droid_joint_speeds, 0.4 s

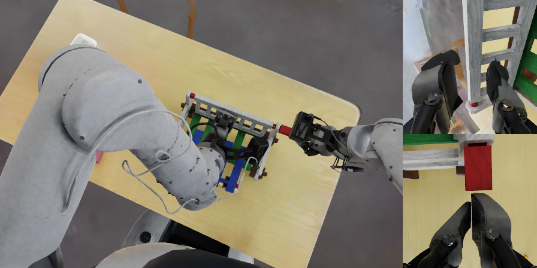R joints 19 -54 -45 -77 -23 -43 3, 472 -134 140, 1 60 -80, 100 -1 1, 0. L joints -32 -95 56 -116 21 54 -48, 436 68 180, 81 0 -59, -59 0 -81, 25. Camera 204 42 920, 22 9 -97, 39 -92 0

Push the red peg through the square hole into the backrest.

[0.04, -0.04, -0.07, -0.01, 0.04, 0.03, -0.03, 1.00, 0.00, 0.00, 0.00, 0.00, 0.00, 0.00, 0.00, 0.80]
